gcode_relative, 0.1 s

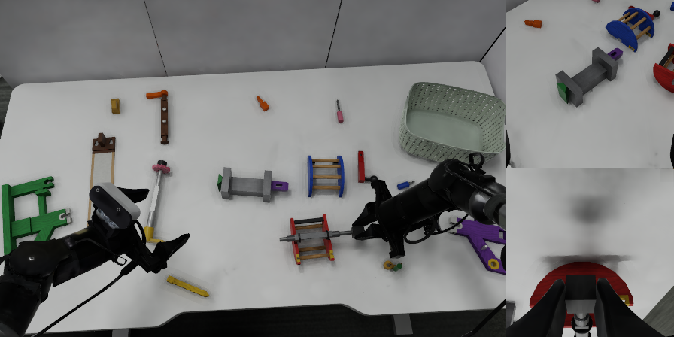R 251 -194 70, -5 49 -87, -100 -7 1, 18. L 248 166 202, 52 -60 -60, -75 -66 0, 100. Camera 14 11 861, 43 0 -90, -4 -100 -2

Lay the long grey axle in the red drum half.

T1 G91 G1 X0.5 Y-0.2 Z-1.2 A0.0 B0.0 C0.0 S0.0
